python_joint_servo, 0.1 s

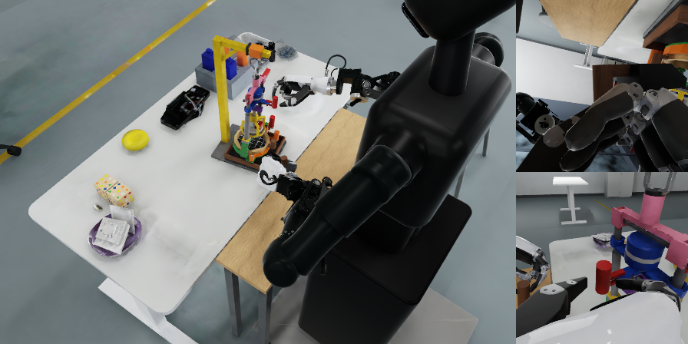R joints 26 -15 42 99 -85 -21 -29, 435 -18 254, 24 95 -20, 97 -24 2, 29, tips -15 119 192, -16 175 200, -26 128 150, -48 134 143, -69 139 137. L joints -21 40 -21 -118 75 35 34, 317 87 164, 19 -95 -24, 95 24 -20, 19, tips 57 136 190, 60 178 201, 60 135 146, 80 139 136, 101 145 128. Camera -145 775 1143, 40 -48 -78, -77 -64 0
right.servo_j([0.453, -0.262, 0.731, 1.733, -1.491, -0.374, -0.508])
right.gripper.move(0.029)
right.move_thumb(-0.015, 0.119, 0.192)
right.move_index(-0.016, 0.175, 0.200)
right.move_middle(-0.026, 0.128, 0.150)
right.move_ring(-0.048, 0.134, 0.143)
right.move_little(-0.069, 0.139, 0.137)
left.servo_j([-0.366, 0.700, -0.366, -2.067, 1.316, 0.617, 0.593])
left.gripper.move(0.019)
left.move_thumb(0.057, 0.136, 0.190)
left.move_index(0.060, 0.178, 0.201)
left.move_middle(0.060, 0.135, 0.146)
left.move_ring(0.080, 0.139, 0.136)
left.move_little(0.101, 0.145, 0.128)

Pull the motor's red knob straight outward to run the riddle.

right.servo_j([0.434, -0.300, 0.745, 1.762, -1.476, -0.366, -0.497])
right.gripper.move(0.034)
left.gripper.move(0.000)
left.move_thumb(0.057, 0.136, 0.191)
